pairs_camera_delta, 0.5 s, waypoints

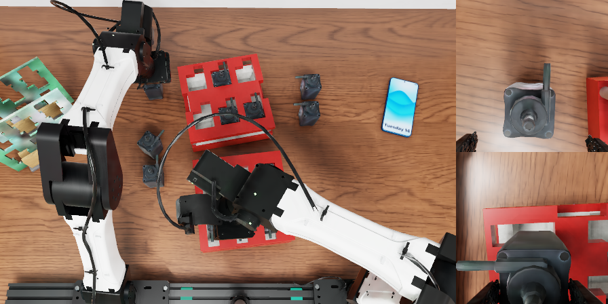R -14 131 744, -28 33 90, -9 -95 31, 41. L -187 -183 900, -3 -3 100, 100 -8 3, 62. Camera 903, 0 -32 -95

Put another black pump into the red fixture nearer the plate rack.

R: position x=-2 y=+1 z=+6 rotation rx=-1.0 ry=+0.1 rz=-1.3 grip=-41 | L: position x=-4 y=+10 z=+17 rotation rx=-0.4 ry=+0.3 rz=-0.6 grip=+13
